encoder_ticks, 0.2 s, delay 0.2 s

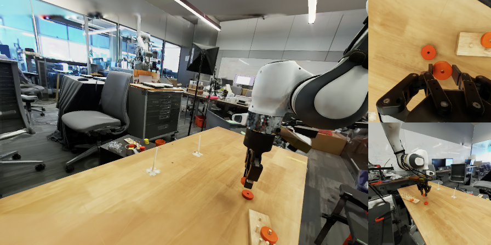R joints 18 21 1 -137 1 156 -7, 461 164 76, -4 0 -100, -42 91 2, 37. Camera 363 607 359, 63 -71 -30, -71 -69 13
2254,2281,2061,488,2058,3821,1968,37

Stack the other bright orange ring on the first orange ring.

2329,2224,2061,401,2031,3873,2079,0
